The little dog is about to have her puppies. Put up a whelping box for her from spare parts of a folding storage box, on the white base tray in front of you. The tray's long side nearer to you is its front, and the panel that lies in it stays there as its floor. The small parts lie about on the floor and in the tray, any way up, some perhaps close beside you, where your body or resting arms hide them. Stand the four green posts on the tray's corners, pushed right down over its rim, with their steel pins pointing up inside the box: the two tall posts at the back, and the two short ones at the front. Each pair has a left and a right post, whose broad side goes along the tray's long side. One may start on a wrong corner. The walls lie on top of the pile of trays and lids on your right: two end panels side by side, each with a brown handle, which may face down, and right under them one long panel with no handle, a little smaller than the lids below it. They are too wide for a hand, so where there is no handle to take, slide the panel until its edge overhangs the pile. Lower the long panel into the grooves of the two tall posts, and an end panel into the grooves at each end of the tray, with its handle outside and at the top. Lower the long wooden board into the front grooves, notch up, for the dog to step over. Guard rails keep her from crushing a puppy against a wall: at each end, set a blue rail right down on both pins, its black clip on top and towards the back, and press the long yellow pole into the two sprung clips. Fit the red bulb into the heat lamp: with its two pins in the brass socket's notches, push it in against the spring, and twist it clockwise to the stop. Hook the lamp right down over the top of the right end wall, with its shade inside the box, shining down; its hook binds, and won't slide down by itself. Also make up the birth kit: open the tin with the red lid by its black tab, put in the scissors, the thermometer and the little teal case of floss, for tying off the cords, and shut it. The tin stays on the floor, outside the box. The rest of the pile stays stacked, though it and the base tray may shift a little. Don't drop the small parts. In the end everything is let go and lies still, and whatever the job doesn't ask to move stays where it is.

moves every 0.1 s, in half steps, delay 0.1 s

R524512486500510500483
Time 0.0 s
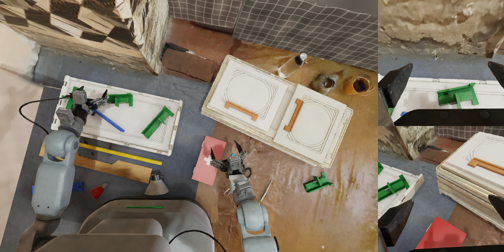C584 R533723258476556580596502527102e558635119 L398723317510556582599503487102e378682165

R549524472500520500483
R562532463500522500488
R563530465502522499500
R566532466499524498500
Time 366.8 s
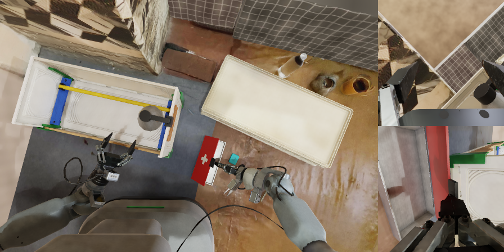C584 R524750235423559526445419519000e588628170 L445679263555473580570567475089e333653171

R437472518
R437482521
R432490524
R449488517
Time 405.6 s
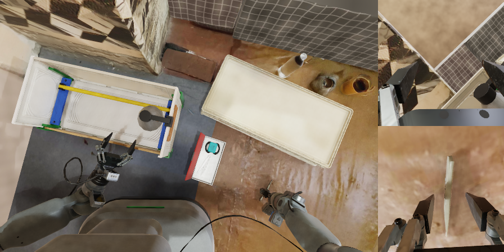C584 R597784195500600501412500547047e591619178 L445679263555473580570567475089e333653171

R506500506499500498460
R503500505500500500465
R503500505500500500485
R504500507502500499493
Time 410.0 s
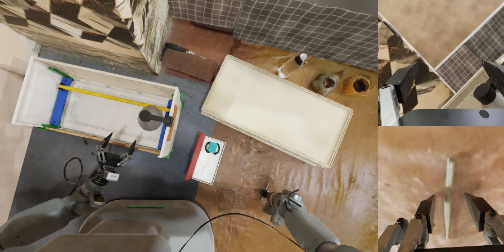C584 R596784195500600500407500537038e591620178 L445679263555473580570567475089e333653171

R503498501500500500469
R501498502500500500489
R501498502500500500493
R501498502500500500493
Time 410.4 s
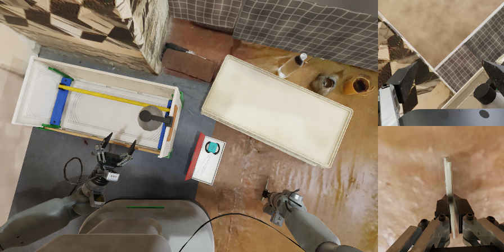C584 R596784195500600500407500537008e591620178 L445679263555473580570567475089e333653171

R501498502500500500493
R501500502
R498500501
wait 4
R500500500500500500536
R500500500500500500536
R500500500500500500529
R500500500500500500510
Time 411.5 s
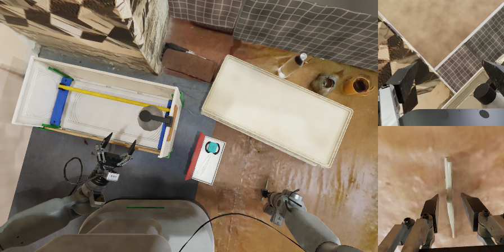C584 R596784195500600500407500537037e591619178 L445679263555473580570567475089e333653171

hold
hold
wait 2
R500464500
R500430500
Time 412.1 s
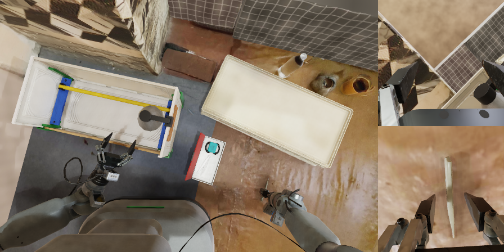C584 R596783195500600500407500537043e591617179 L445679263555473580570567475089e333653171

R502414499
R492418498
R489452498
R492486496
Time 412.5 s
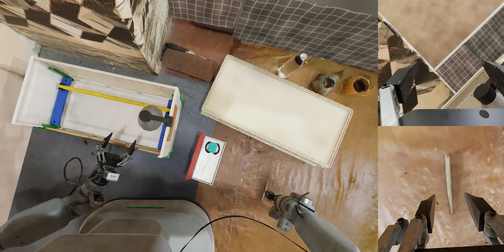C584 R597767196501600500407500537043e594603180 L445679263555473580570567475089e333653171

R494502494
hold
hold
hold
hold
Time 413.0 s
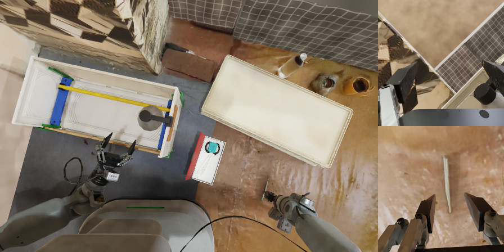C584 R597766195500600500407500537043e594602180 L445679263555473580570567475089e333653171

hold
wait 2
R497526492500498500500
R493548486502496499500
R492546481500496500500
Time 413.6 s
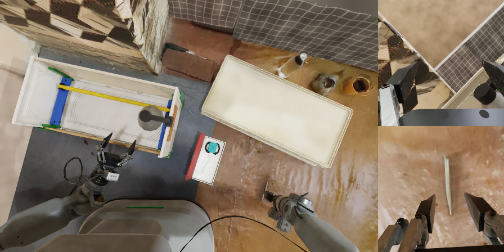C584 R596770195500600501407500536043e593604180 L445679263555473580570567475089e333653171

R501536487
R507530496
R502526499
R503518501
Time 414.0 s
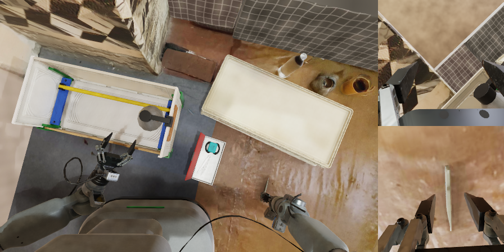C584 R595778192500600500406500535043e593612179 L445679263555473580570567475089e333653171

R502514503
R502514503
R499514503
R501514502
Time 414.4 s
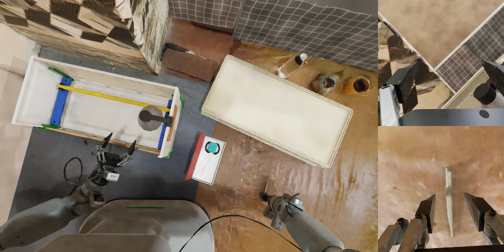C584 R595781192500600500406500535043e592616178 L445679263555473580570567475089e333653171

R502514503
R502512503
R502506503500498500460
R501500502500498500460
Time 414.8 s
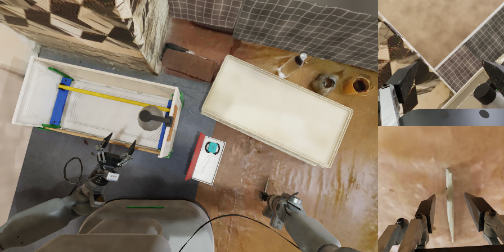C584 R595783192500600500406500535037e591618178 L445679263555473580570567475089e333653171

R501500502500500500469
R499500503500500500489
R499500503500500500493
R498500501500500500493
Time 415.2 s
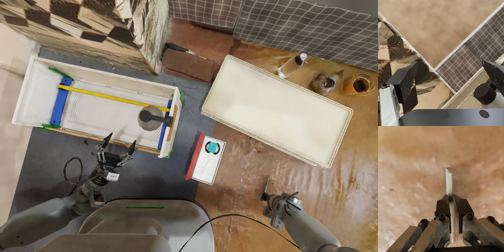C584 R595784192500600500406500534008e592617178 L445679263555473580570567475089e333653171

R500500500500500500493
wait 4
R498464501
R498426501
R475432509
R441458516
R441480516
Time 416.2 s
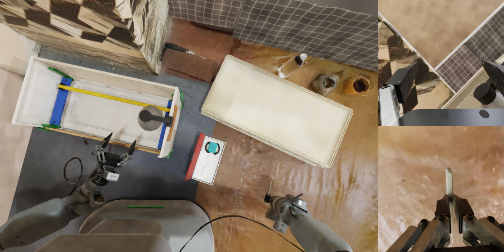C584 R594773193501600500406502534008e593608179 L445679263555473580570567475089e333653171

R449488524
R444494528
R424496534
R420498532501498502493
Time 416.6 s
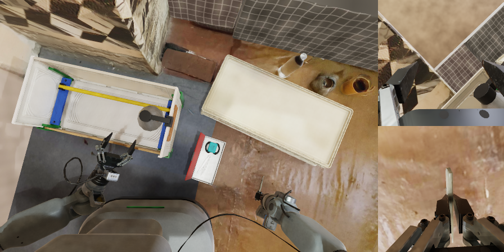C584 R583771196501600499406501534008e593607180 L445679263555473580570567475089e333653171

R421496533
R421496533
R423496532
R423496530
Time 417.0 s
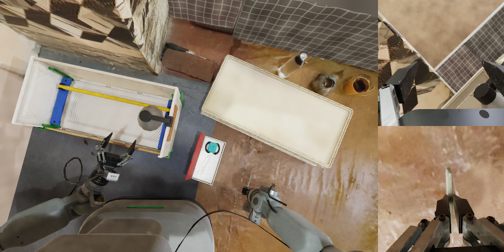C584 R568770202502600499406502534008e593611180 L445679263555473580570567475089e333653171

R425496531502498503493
R423496532
R426496533
R425494531e489544491
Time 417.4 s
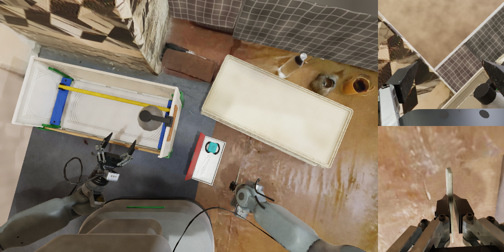C584 R554770207501600500406501533008e592617180 L445679263555473580570567475089e333653171

R426494530e488546489
R425496528501498502493
R431496527
R455496523
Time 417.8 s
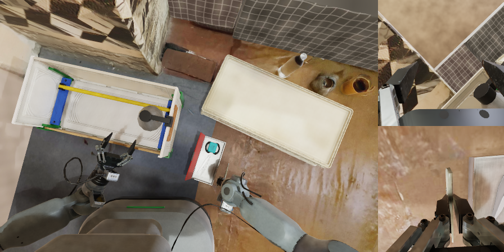C584 R540769212501600500405501532008e589626179 L445679263555473580570567475089e333653171

R465496519
R467498515
R461496517
R473496513
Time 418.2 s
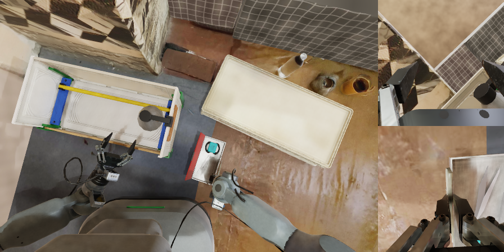C584 R532769215501600500405501532008e587632180 L445679263555473580570567475089e333653171

R477498513
R481498511
R482498509
R485498510
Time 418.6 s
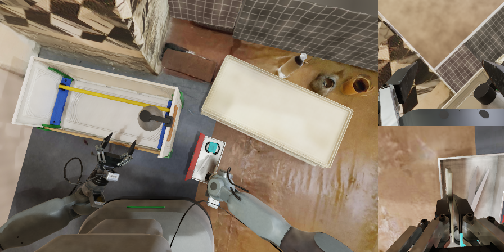C584 R528769216500600500405500532008e586635180 L445679263555473580570567475089e333653171

R484496508
R484496508
R490498507
R496498505
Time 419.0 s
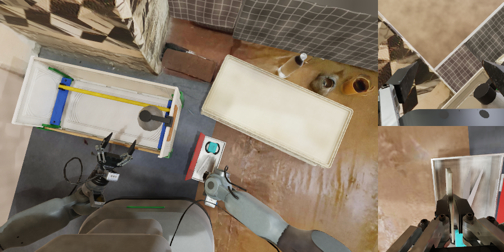C584 R526769217500600500405500532008e585637180 L445679263555473580570567475089e333653171

R501498504
R499498506
R499498506
R501498504
hold
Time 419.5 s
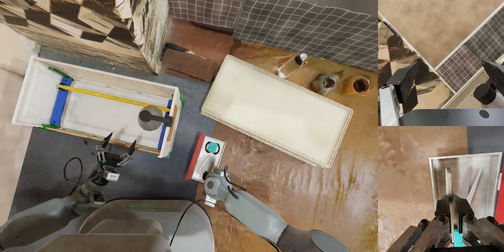C584 R525769218500600500405500532008e585637180 L445679263555473580570567475089e333653171

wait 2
R500518500
R500536500
R502530499
R505528497
